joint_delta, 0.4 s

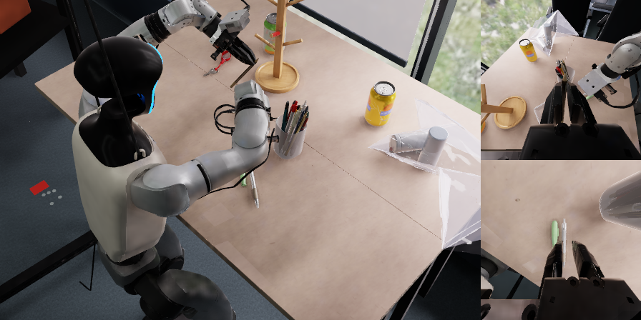R joints -100 -23 75 29 67 83 25, 302 -15 68, 3 9 -100, 87 -49 -2, 15. L joints -84 60 -40 22 -46 47 -58, 380 103 236, 40 -75 -53, -88 -47 0, 6. Camera -222 -687 1069, 37 52 -77, 81 -58 0

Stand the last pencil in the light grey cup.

R452598626627479452610499 L494499505507493498489494
